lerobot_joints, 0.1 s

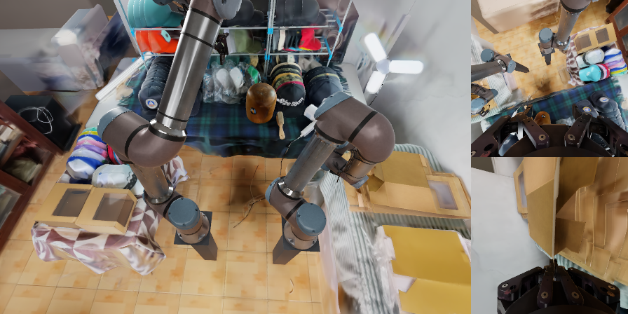R joints 44 -63 136 -217 -111 -61, 420 -635 87, 26 -80 -54, 6 57 -82, 3. L joints 57 -85 39 -44 -90 -12, 416 144 586, 0 1 -100, 34 94 1, 88. Camera -280 6 1073, 53 5 -85, 5 -100 -3
{"right_j1.pos": 43.5, "right_j2.pos": -63.1, "right_j3.pos": 135.8, "right_j4.pos": -216.7, "right_j5.pos": -111.4, "right_j6.pos": -61.1, "right_grip.pos": 3, "left_j1.pos": 57.5, "left_j2.pos": -85.3, "left_j3.pos": 39.3, "left_j4.pos": -43.6, "left_j5.pos": -89.7, "left_j6.pos": -12.1, "left_grip.pos": 100}

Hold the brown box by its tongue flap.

{"right_j1.pos": 41.7, "right_j2.pos": -73.4, "right_j3.pos": 135.0, "right_j4.pos": -201.5, "right_j5.pos": -107.2, "right_j6.pos": -58.5, "right_grip.pos": 0, "left_j1.pos": 57.5, "left_j2.pos": -85.3, "left_j3.pos": 39.3, "left_j4.pos": -43.6, "left_j5.pos": -89.7, "left_j6.pos": -12.1, "left_grip.pos": 100}
